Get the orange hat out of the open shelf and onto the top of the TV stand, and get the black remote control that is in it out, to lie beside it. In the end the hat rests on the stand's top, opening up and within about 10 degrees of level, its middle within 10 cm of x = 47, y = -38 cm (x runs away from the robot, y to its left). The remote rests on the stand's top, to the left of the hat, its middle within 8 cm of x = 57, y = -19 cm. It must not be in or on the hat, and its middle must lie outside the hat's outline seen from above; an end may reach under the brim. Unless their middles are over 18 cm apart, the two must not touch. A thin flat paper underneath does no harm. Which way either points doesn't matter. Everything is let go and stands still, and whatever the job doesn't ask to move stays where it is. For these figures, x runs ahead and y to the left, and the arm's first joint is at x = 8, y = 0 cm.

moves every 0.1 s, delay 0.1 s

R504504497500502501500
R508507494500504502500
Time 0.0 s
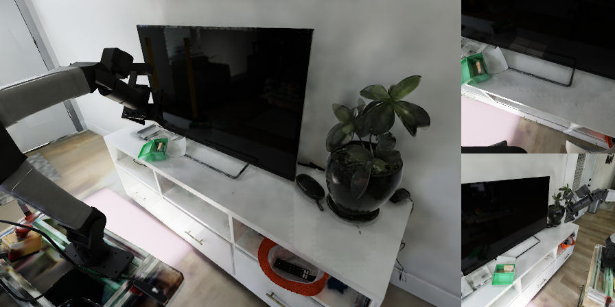C533 R429584426519566572596502473074

R518517485501509505500
R526528477500514508500
R536542466500521513500
R541549462501525516500
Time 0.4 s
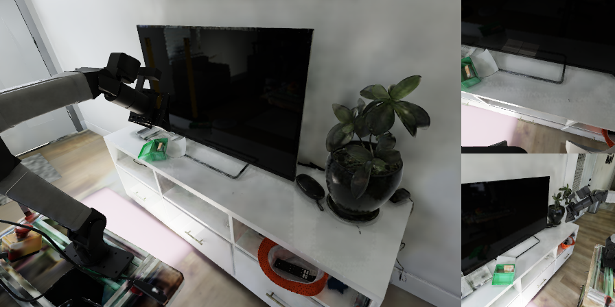C533 R436588420526566570592504462074

R544553460503528519500
R544552461504529519500
R544549465506529519494
R544550467506530520494
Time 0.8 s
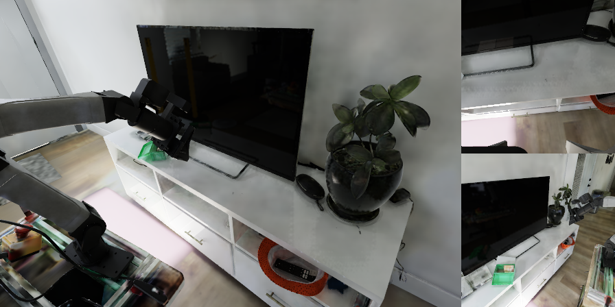C533 R452603405537571560573518434072

R543553467506530520500
R542554467506531520500
R541553467506531520500
R542552467506532520500
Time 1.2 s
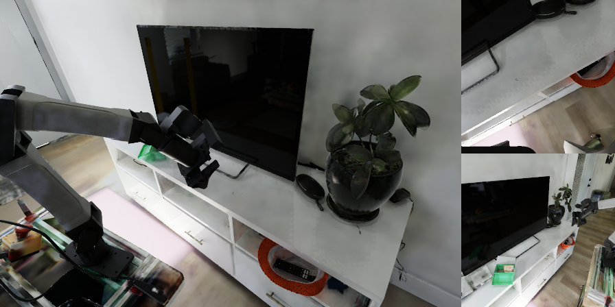C533 R468618393542577548541532414069

R544551465506532519500
R547547466506533518500
R552543466506533516494
R554544466506533515494
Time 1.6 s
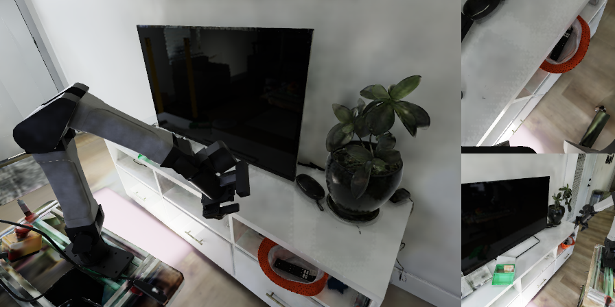C533 R482635380540585536501538408066

R552549466505532515500
R548555465504532516500
R544561469503529515500
R541565471502527515500
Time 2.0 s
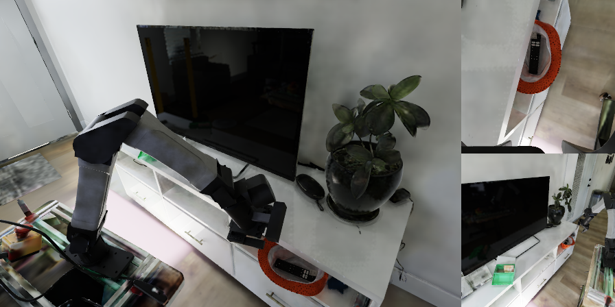C533 R501650368538589527466540415063

R534570480502522513500
R527574487501517512500
R516573497501511509500
R511570504500507506500
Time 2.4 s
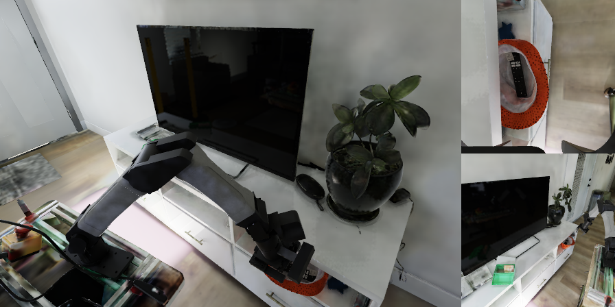C533 R516671362534592521446537424062

R507559506500504504500
R507549505500503502500
R506535506
R503526506
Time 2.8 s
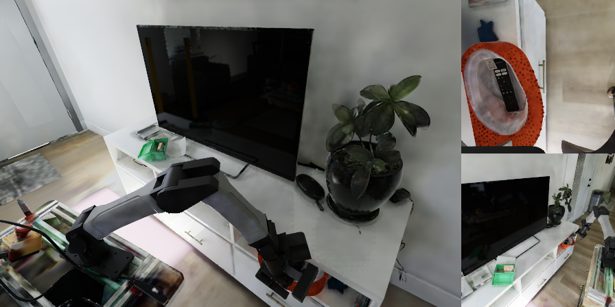C533 R519688362531593520442536427062

R500517505
R496514503
R494512502500501503500
R492513502499501503500
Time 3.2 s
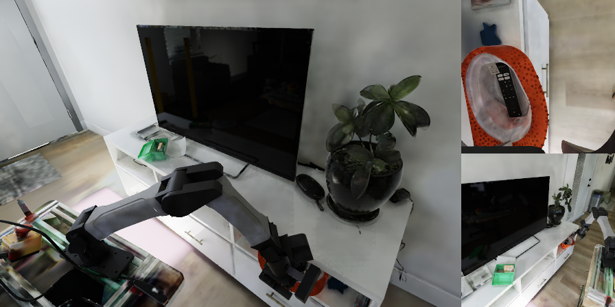C533 R522690363533592521442537427062

R491513501499501504500
R490514501499501504500
R490513502500501504500
R492508501500501503500
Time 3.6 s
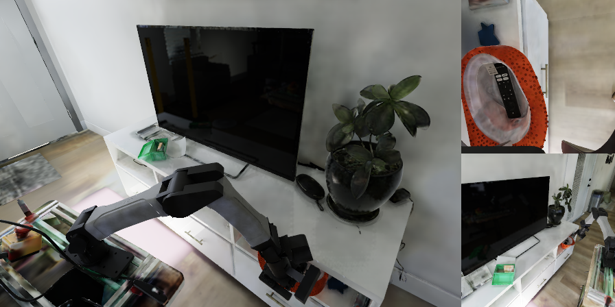C533 R521692363532592520442536427062

R496503501
hold
hold
hold
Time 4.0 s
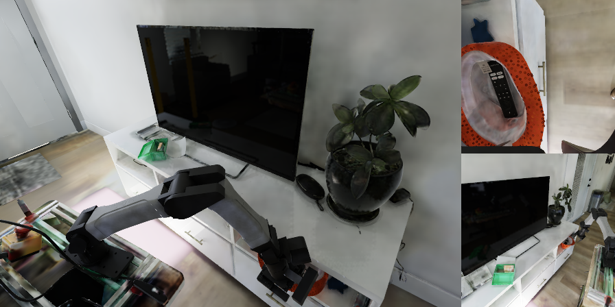C533 R520693364531593520440535428062

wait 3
R500503502
R501508504500498500500
R503520510500497500500
R505532515500495500500
R505539515500495500500
R505539513500496500500
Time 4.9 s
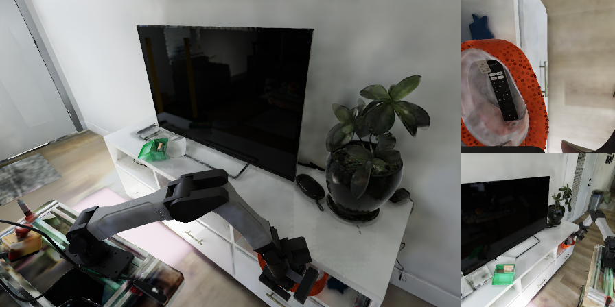C533 R521699367530593520442535426062

R507533509
R510527505
R510518502
R507513501
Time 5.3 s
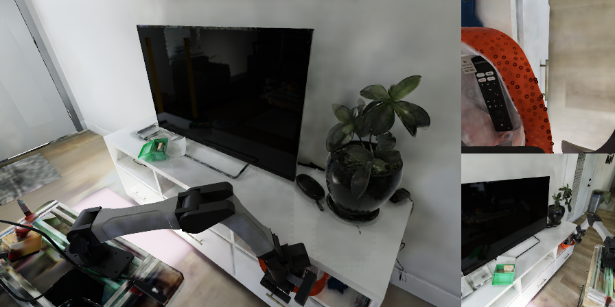C533 R522710370529593521444535425062

R503508501
R501505501
R500503501500500501460
R500503500500500500460
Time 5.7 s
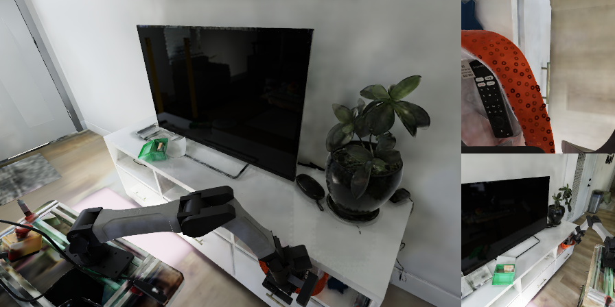C533 R524712370530593521444535425056

R501503500500500500460
R499503500500500500471
R499503499500500500473
R499504499500500500473
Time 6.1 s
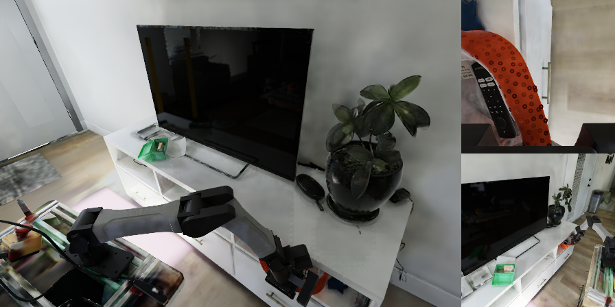C533 R524712370530593521444535425028

R499503499500500500473
R498500498
R497497497
R495490496
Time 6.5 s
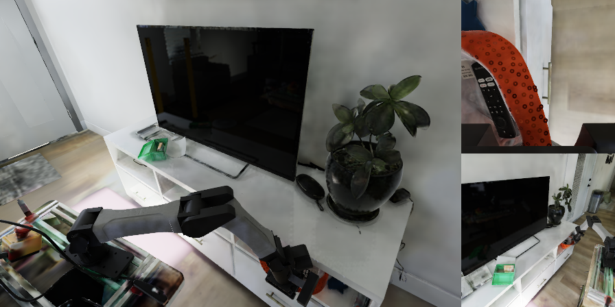C533 R524712370530593522444536425028

R494484494
R493481494
R495479495
R499480496
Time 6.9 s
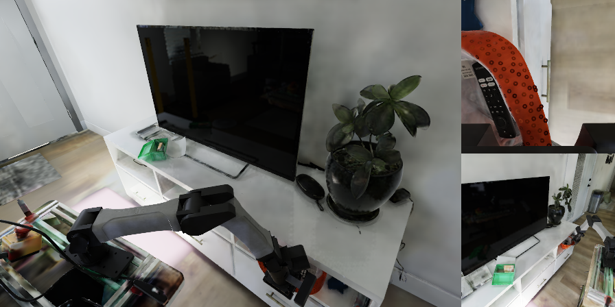C533 R522712370530593522444536425028

R502481496
R504481497
R504482497
R505481497
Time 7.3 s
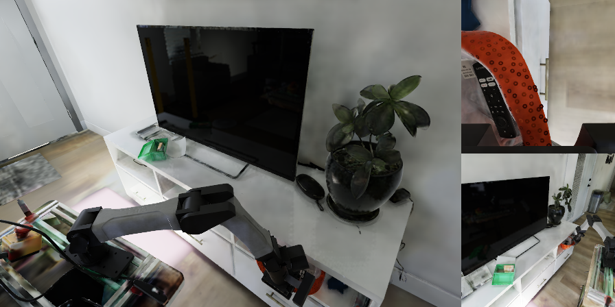C533 R521711370529593522444535425028

R506483497
R510484498
R513487499501499496490
R513489501501500496490
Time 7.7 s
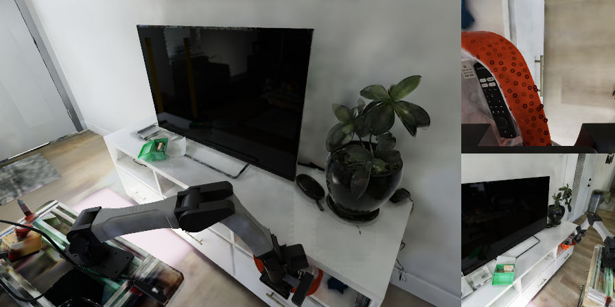C533 R519709369526594521443532424028

R510493502501500497490
R507497503
R505499503
R505499503
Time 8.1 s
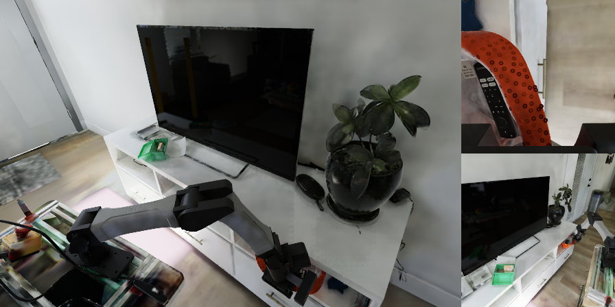C533 R521707369528594521444533424028

R504500503
R503500502
R500502502
R499502502
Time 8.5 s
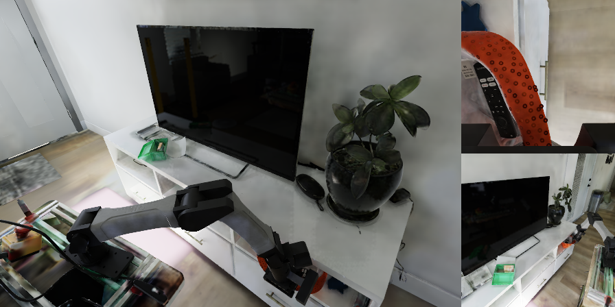C533 R522707369529593521444534424028

R499502502
R499502501
R499502501
R499502501
R498503500
R499502500
R498503500
R498502500
R498503500
R495502495500499500490
R492502492
R481501480500495501490
R472499468500493501490
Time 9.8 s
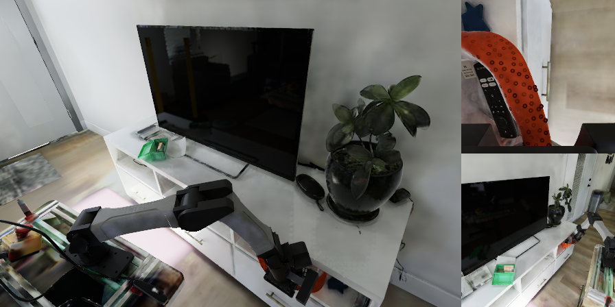C533 R522707369530593522445536424028

R466493455499490501490
R469486447499488498490
R474482446499485495490
R475482448500484493490
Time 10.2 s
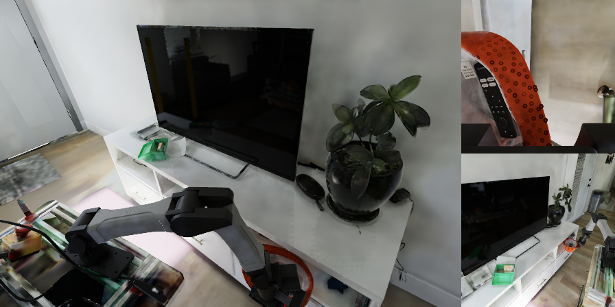C533 R507709355522595524447532422028

R477480455500484493490
R475479461500484495490
R480470472500486496490
R486461480500488497490
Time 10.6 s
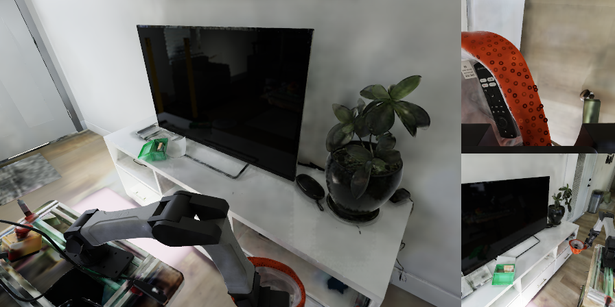C533 R498705340523594527457534417028

R493444489500491498490
R496432495501493499490
R495423500501495500490
R491421502502497502490
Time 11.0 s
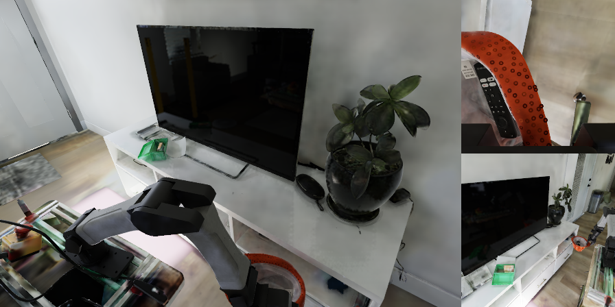C533 R498689336526593527464535413028

R486423505502498504490
R481426508502498506490
R480436517502497508490
R481444526502497509490
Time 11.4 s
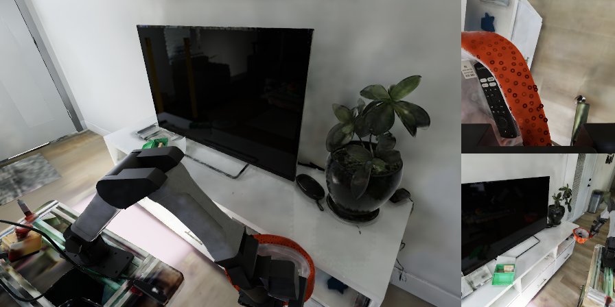C533 R501664335530592527467536413028

R488457539502496508490
R494465550502496507490
R500476562501496506490
R504483567500496505490
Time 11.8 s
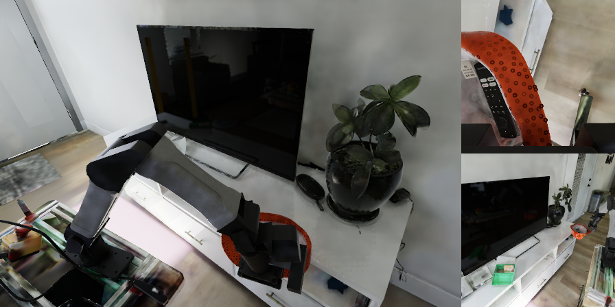C533 R501652346525592530471537412028

R507490569500497504490
R509496568499498504490
R509504564498499505490
R507511561497500507490
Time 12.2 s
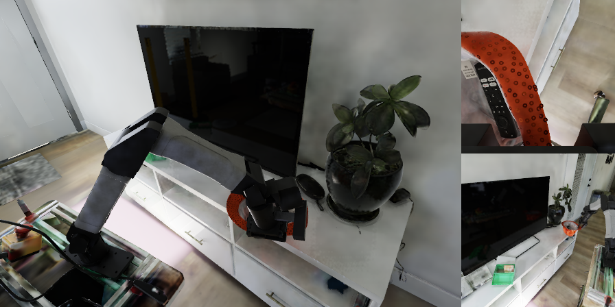C533 R508645371525591534480539410028

R502517551497501508490
R500518543496501508490
R497523527496502507490
R496527515496502507490
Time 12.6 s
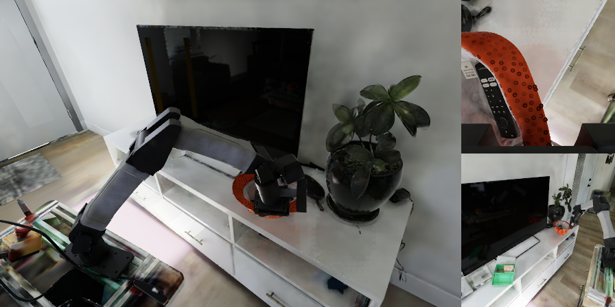C533 R512647391522591536484539410028

R493530502496503506490
R494532495496503505490
R495528494496502504490
R496525495497502503490
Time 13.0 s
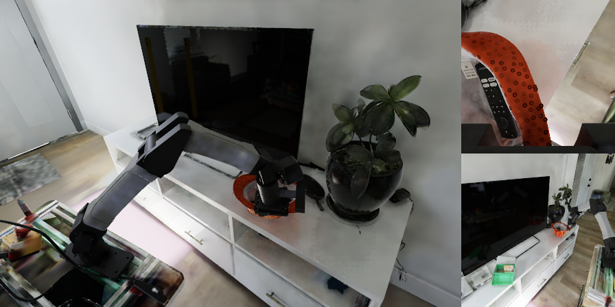C533 R512653394520592535482538409028

R495521495497502503490
R494517495497502503490
R494514494497501502538
R493514494497501503538
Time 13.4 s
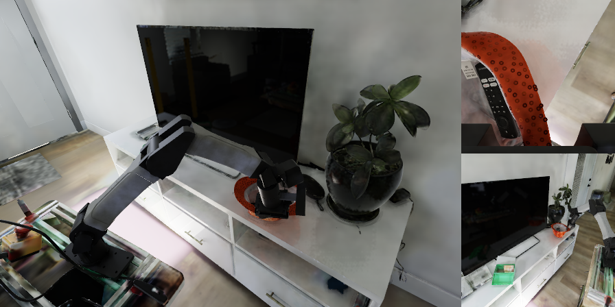C533 R513655395520592535482538409028

R492514494497501503536
R489515493496501504515
R489514493496501505500
R491511494496501504500
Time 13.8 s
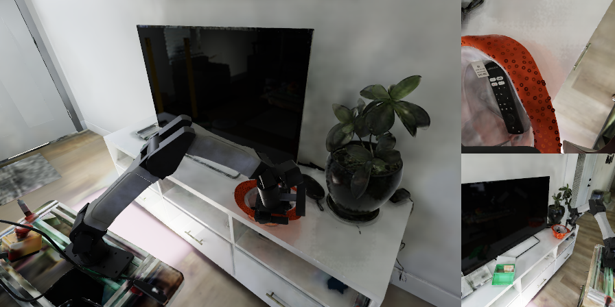C533 R513657395520592535482538409065

R495508496497501503500
R495505497
R495497496
R495490495
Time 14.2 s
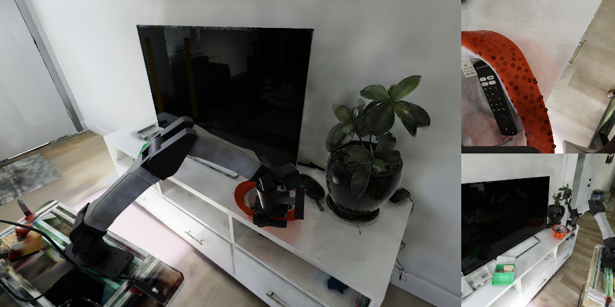C533 R511659393519593532480536409065

R494474493
R493458490
R494448496499498496500
R498441502497497491500
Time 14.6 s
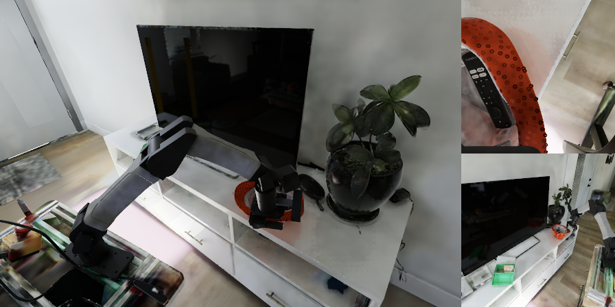C533 R507657391514594530478533408065

R500449520492495486500
R498463534488493483500
R493477550483491482493
R492484557481490480493
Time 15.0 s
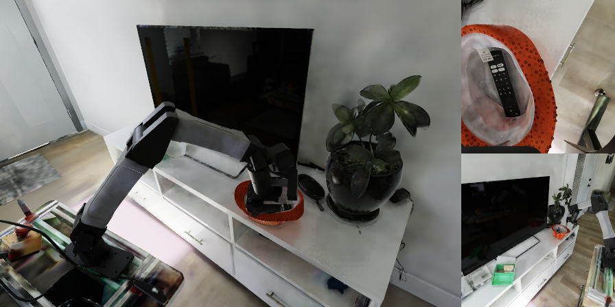C533 R506647396522595522485526404062

R500484549483493479500
R508483538486496479500
R515482524491499482500
R520483514494502485500
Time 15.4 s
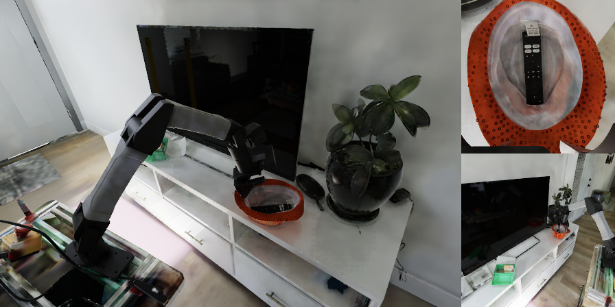C533 R499647413532594509502509400058

R519487507497503489500
R514491504499502493500
R510493503500501495500
R508494505501500496500
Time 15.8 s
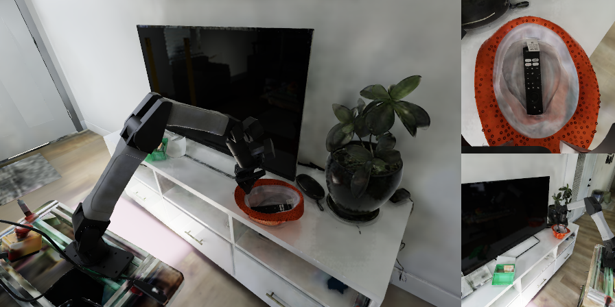C533 R502645414540592503500503400058

R508494506502500497500
R507494507502500497500
R507494507502500497500
R505495506502500498500
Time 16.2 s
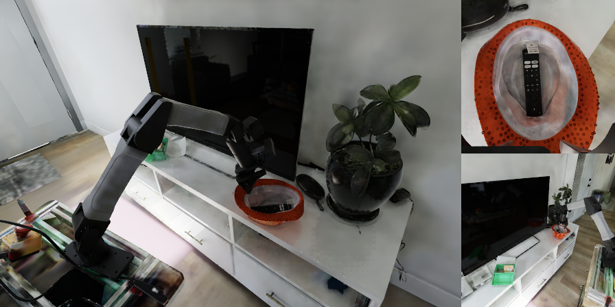C533 R503644414541591503500503400058

R503497504
R501499502
hold
hold
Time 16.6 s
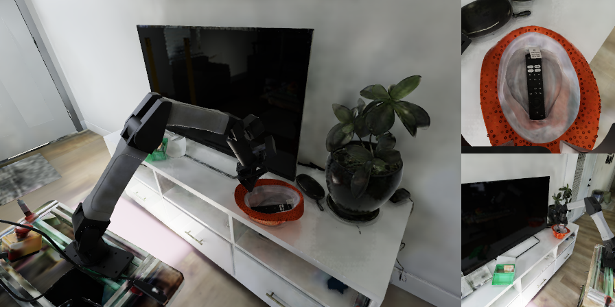C533 R505643415543590504499504400058

hold
R502504501500499500500
R506508501
R515519501500497500500
R523528501500495500500
R528535500500494500500
R531538498500494501500
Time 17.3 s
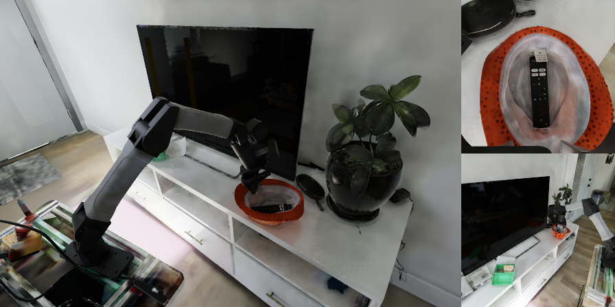C533 R508650417543590504502504400058

R529536495501495500500
R526532496501496500500
R520527497501496500500
R519525500501497500500
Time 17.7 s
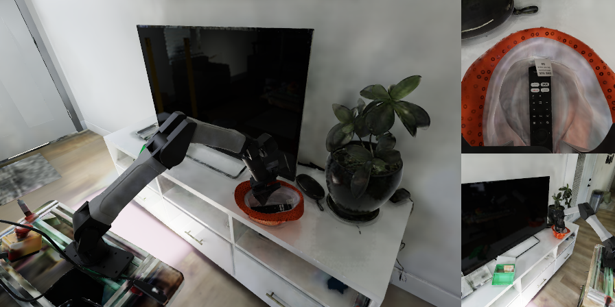C533 R516663416542591505504504400058

R515520499501497500500
R512518497
R510516495
R510516495
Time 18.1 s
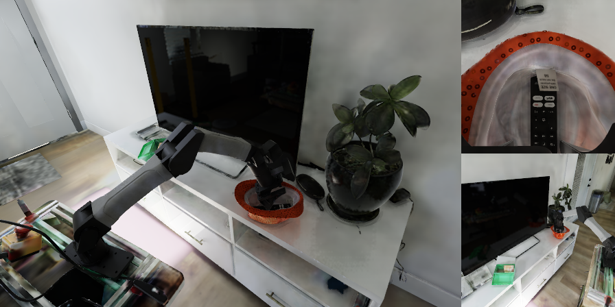C533 R521669417543590506506504400058

R508515496
R506512495
R503508495
R501504495
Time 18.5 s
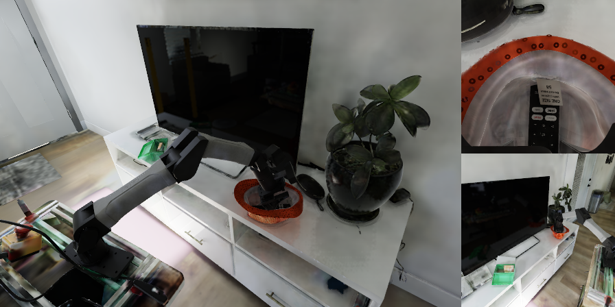C533 R523674417543590507506505400058

R500502495500499501460
R500502495500499501460
R500502495500499501460
R500502495500499501467
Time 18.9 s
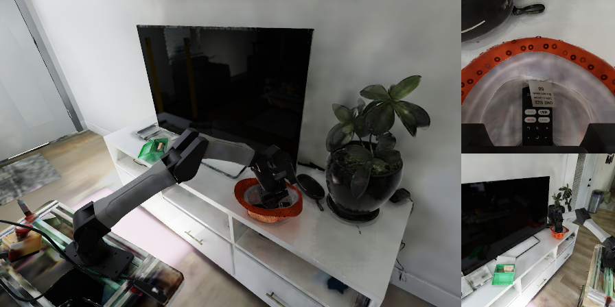C533 R523674417543590507506505400034

R499502495500499501467
R499502495499499501467
R499497495
R499491495
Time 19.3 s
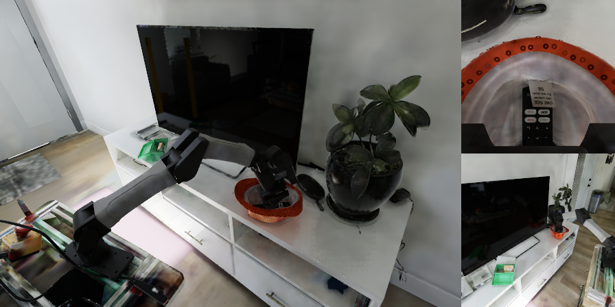C533 R523674417543590508507505400034

R500476495499500500490
R500461495499500499490
R501441495499501498490
R503422498500501496490
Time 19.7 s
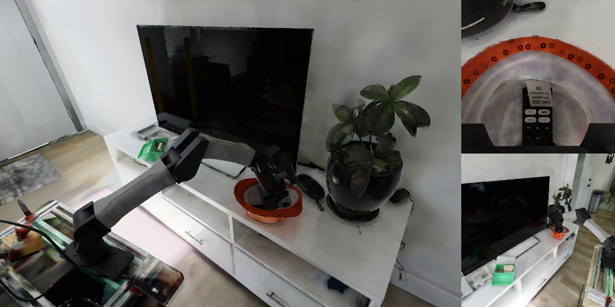C533 R522673416541591507507504400034

R507410502501501493490
R509407503501500492490
R508417503501500492490
R505428501500500494490
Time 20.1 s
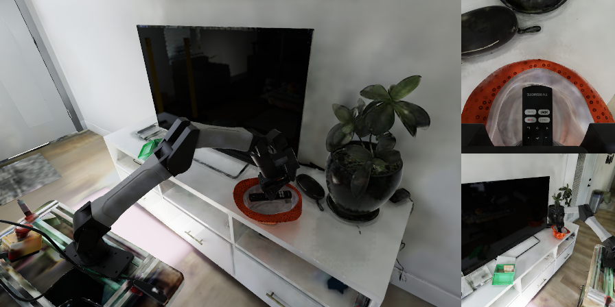C533 R524655416544590508507505400034

R500446499499501496490
R498457498498501497490
R497467498
R498470499
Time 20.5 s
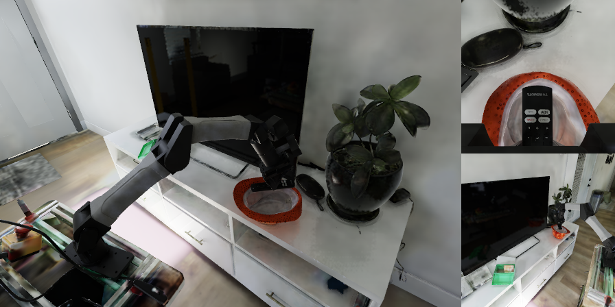C533 R525646416546589508507505400034

R501469500500500496490
R503469502501500495490
R503469502501500495490
R504471503501501495490
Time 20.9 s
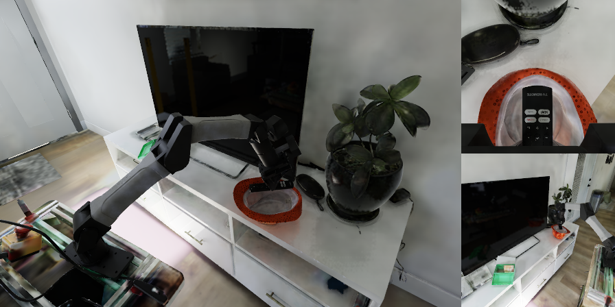C533 R524645415544589506507504400034

R504477502501501496490
R503488501
hold
R496508500
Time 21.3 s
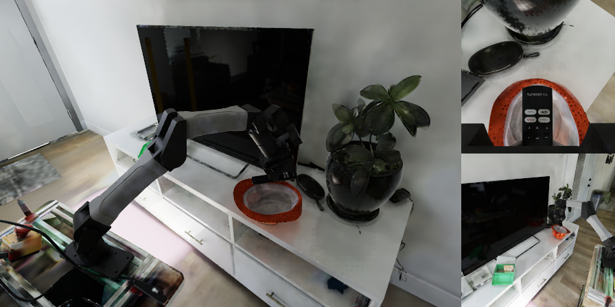C533 R526636415550586507507505400034

R496510500
R497509500
R498508500
R498508501
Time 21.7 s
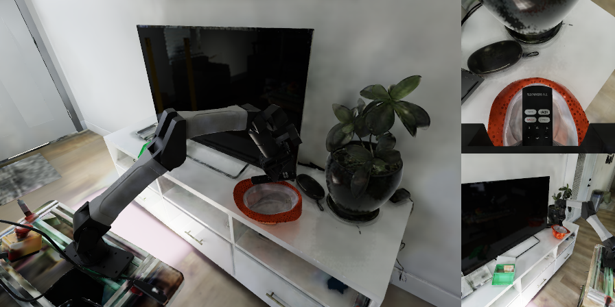C533 R526636415549587507507504400034

R498508501
R499508501
R499508500
R499508500
R499507499
R499507500
R499507499
R500505500
R500503500
hold
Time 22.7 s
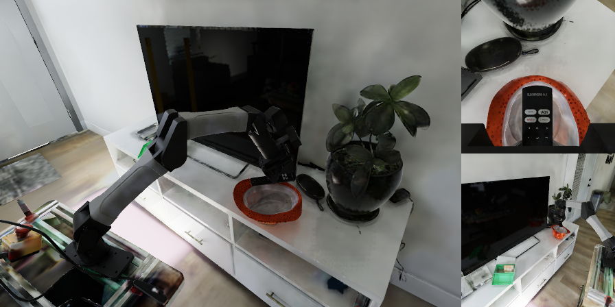C533 R525638415548587506506504400034

R501498500
R501497501
R501497501
R496497504
R492497507
R478497516
R468490525
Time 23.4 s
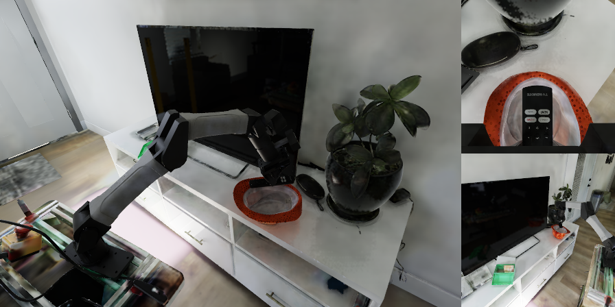C533 R523642415546589505506503400034

R456479538502501497490
R451468549505502494490
R448463554506504492490
R444467552506505493490
